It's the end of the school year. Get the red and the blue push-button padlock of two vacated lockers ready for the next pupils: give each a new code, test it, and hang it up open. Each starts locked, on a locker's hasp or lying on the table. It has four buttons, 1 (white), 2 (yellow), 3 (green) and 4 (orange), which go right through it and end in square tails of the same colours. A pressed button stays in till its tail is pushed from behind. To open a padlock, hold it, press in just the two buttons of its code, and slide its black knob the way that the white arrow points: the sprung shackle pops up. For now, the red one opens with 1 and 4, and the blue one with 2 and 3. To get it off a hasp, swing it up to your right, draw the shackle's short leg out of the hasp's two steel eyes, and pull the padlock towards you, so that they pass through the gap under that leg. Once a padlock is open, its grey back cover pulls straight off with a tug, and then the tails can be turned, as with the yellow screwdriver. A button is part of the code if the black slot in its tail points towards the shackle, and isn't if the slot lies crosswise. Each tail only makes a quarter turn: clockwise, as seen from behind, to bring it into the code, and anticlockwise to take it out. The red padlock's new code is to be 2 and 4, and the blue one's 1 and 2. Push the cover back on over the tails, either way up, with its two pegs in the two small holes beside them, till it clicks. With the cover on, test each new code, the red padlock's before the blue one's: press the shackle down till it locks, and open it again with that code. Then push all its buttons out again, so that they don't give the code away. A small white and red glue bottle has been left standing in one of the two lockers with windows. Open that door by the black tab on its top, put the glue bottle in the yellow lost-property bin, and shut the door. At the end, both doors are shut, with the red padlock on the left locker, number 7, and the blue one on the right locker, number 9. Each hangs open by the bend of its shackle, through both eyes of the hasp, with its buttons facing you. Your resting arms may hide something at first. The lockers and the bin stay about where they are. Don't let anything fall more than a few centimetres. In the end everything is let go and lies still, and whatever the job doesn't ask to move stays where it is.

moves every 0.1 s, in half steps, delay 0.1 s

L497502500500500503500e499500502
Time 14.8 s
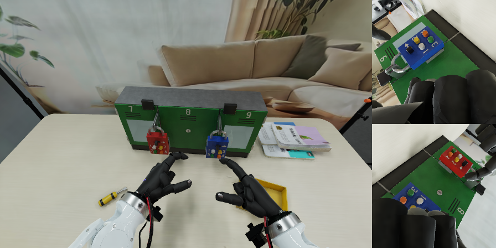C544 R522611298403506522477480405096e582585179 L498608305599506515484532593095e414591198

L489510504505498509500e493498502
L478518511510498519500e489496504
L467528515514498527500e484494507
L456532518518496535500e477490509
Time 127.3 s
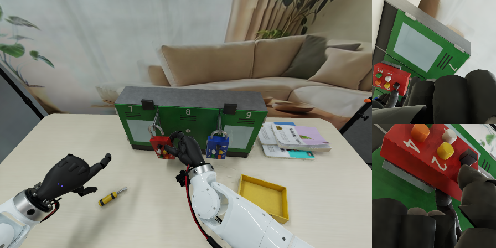C544 R480611339405489531470492405021e567588237 L425608315520571568540431560093e381564195

R490512502500500516490
R490508502503500521490
R486510501502498523490
R492510504501500511514
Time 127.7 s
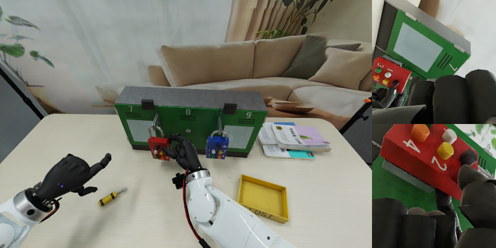C544 R478614339408475530472489405021e560590238 L425608315520571568540431560093e381564195

R496510502500502503507
R496508499500500500527
R494510498500500500524
R496506499500500500511
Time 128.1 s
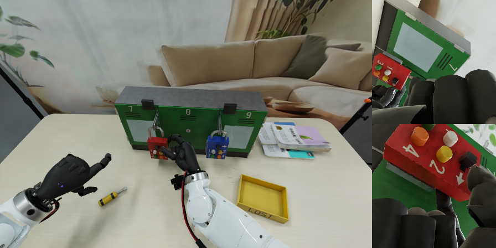C544 R478616339409472530472489405039e556590238 L425608315520571568540431560093e381564195

R494502498
R496500499
R496500499
R496500499
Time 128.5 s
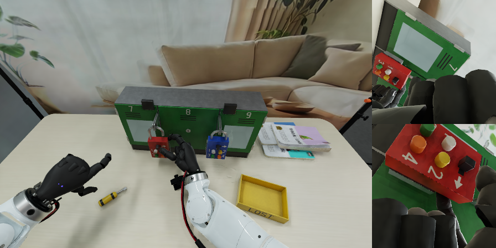C544 R478616339409472530472489405045e556590238 L425608315520571568540431560093e381564195

R496500499
R497500497
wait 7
R514500493497504495500
R527500486493510489500
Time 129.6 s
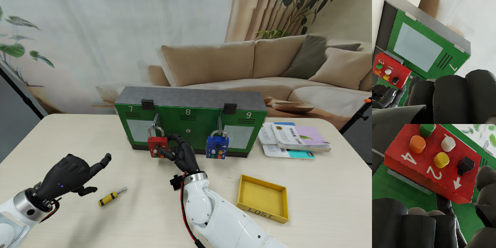C544 R477616339409472530472489405045e556590238 L425608315520571568540431560093e381564195

R538496477493508489500 L510502498
R543492470495506491500 L521504497
R552492465499502492500 L545506493500502500500
R556492458502498494500 L563506493
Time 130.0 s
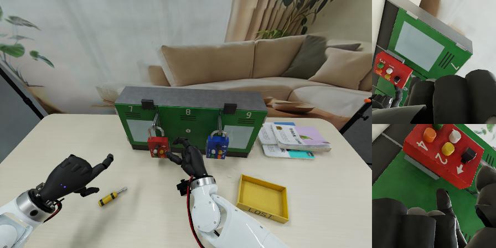C544 R485616334409482536466487407045e567591232 L427608314519571568541431560093e382565195

R548494467 L556504492
R548494470503496497500 L558506493
R555492468505494497500 L566508495
R565494465505494497500 L576506493
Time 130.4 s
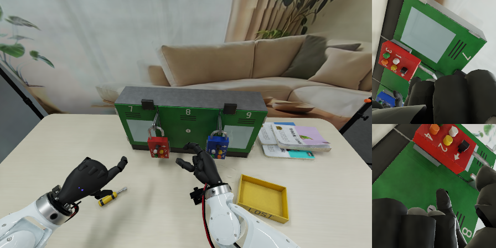C544 R496615326407484534468490406045e579589226 L439610313519571568542432560093e385569195

R564494467504494495500 L576506496
R565492471504494495500 L578506497
R566492474503494497500 L577506498
R565494481503494497500 L575506500
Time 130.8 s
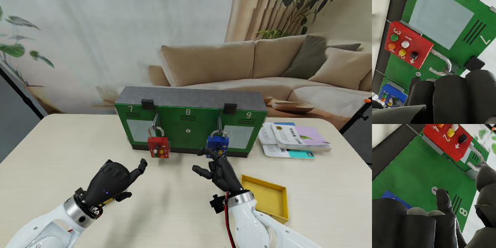C544 R507614320405486529472493404045e590584221 L452612312519571568541432560093e389574196

R565494487503494497500 L577508501
R564494491503494497500 L577508501
R562496500504494498500 L576508503
R560496508504494498500 L576510506
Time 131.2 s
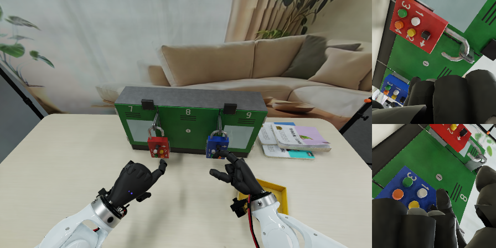C544 R521613317404487523477495403045e599577218 L468613313519571568541431560094e398582199

R562498512503496497500 L576510506
R559498526504496498500 L575510507
R554500535 L573510509
R549500538504498498500 L568510509
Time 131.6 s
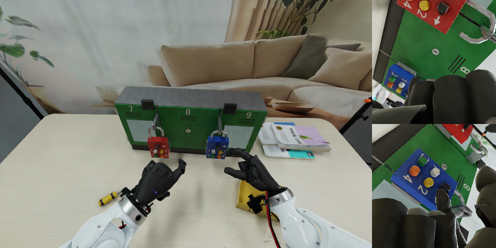C544 R532613319403487519481497402045e603574219 L483615314519571568541431560094e406588203

R532500524 L546508504
R524500528 L536506504
R517500532500500503500 L533506507
R517500532 L536504506
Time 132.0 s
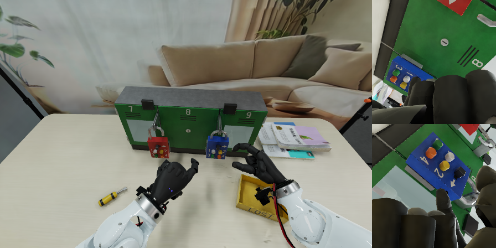C544 R539613325402487518483498402045e602573222 L492616316519571568541431560094e413591207

R514500527 L529504506
R512500523502500501500 L523504503
R510498519 L519504502
R510500516 L519502502
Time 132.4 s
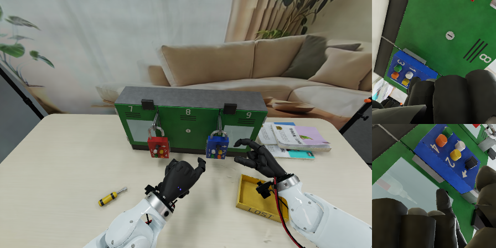C544 R541613329402486517483498402045e600574226 L497617317519571568541431560094e416593209

R509500515 L517502504
R507500516502498501500 L516502503502502501500
R507500514 L514502501
R505500509 L510500500e513504497
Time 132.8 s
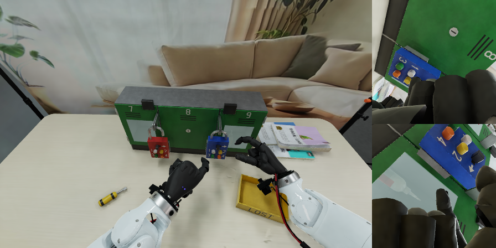C544 R543614332402486516484499401045e599575228 L500617317519571568542431559094e418593210

L507500501e511504496
hold
hold
hold
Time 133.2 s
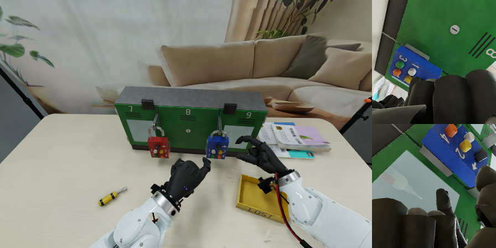C544 R543614333402486516484499401045e598575228 L501617318519570568542431559094e420594210

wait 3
R481492505500496500500
R465488510500494500500
R463484511500494500500
R478490505
R482492503499496502500
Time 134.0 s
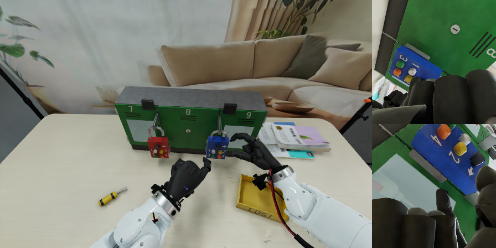C544 R538612334402486513487498401045e597575230 L501617318520570568542431559094e420594210

R481492505
R479492506
R483492504500496500500
R483494502
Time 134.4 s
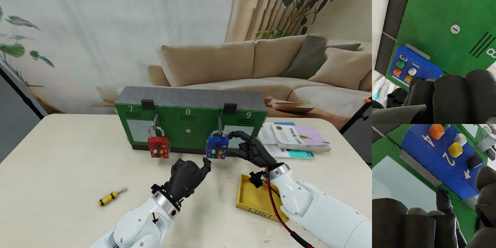C544 R535611335402485512488498401045e596575231 L501617318520570568542431559094e420594210

R486492504
R485494503500498500500
R487494503
R493496502500498500486
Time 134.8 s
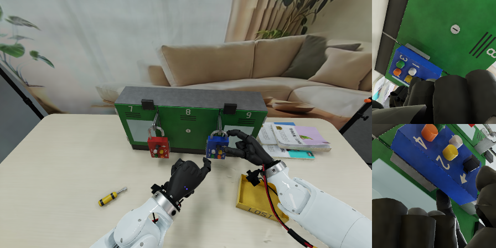C544 R532610336402486510491497400045e596575232 L501617318520570568542431559094e420594210

R497500500500498500486
R500500500500500500495
hold
hold
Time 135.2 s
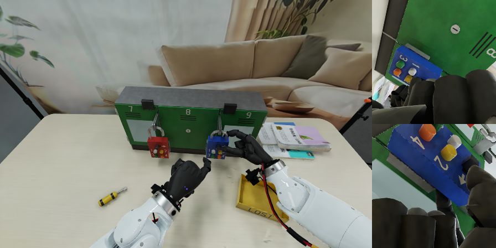C544 R531609336401485509491497400033e595575233 L501617318520570568542431559094e420594210

hold
R500500500500500500468
R500500500500500500468
R500500500500500500484
R500500500500500500484
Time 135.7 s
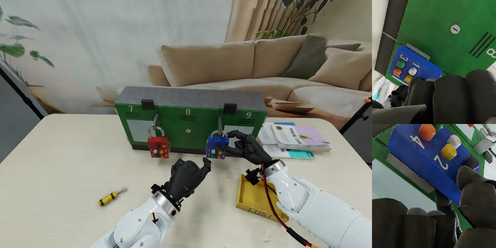C544 R531609336402485509491497400021e595575233 L501617318520570568542431559094e420594210

R500500500500500500484
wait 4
L515522513
L531544525498502499500
L523532519
L522534521
L534544528498500499500
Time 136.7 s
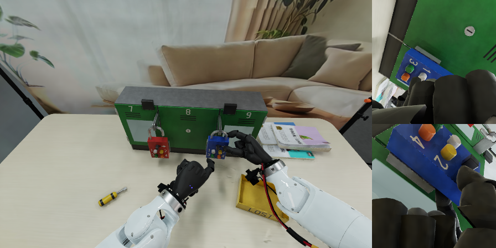C544 R531609336402485509491497400021e595575233 L505624321521571568542431559094e425595214

L526534519
L507514514
L500500516
L503496518
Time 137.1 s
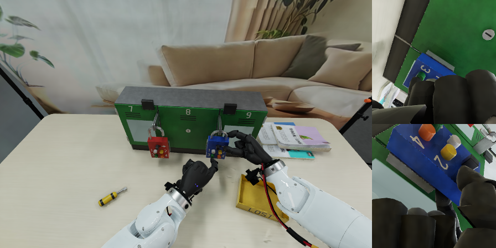C544 R531609336402485509491497400021e595575233 L509629325521572567542432560094e430595218

L502498520
L498498499
L496498476
L516476477
